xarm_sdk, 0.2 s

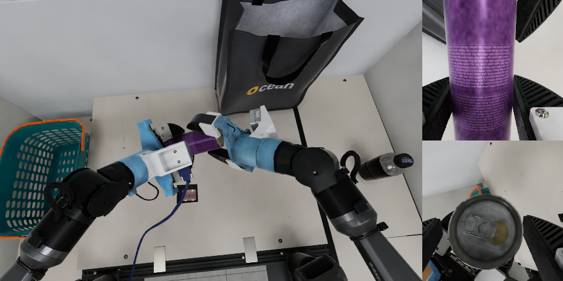R 330 -41 418, 46 71 -54, -37 -39 -84, 89. L 333 10 382, 49 -52 -70, -87 -23 -44, 55. Camera 160 -44 880, 34 -3 -94, -10 -99 -1
right.set_servo_cartesian([330.4, -41.1, 418.3, -122.5, 4.6, -36.1])
right.set_gripper_position(788)
left.set_servo_cartesian([332.7, 10.2, 381.9, -147.7, -34.2, -94.5])
left.set_gripper_position(490)

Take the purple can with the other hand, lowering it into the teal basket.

right.set_servo_cartesian([324.2, -56.2, 430.3, -122.3, 4.0, -36.6])
right.set_gripper_position(798)
left.set_servo_cartesian([332.7, 11.0, 387.4, -147.1, -34.8, -94.8])
left.set_gripper_position(432)
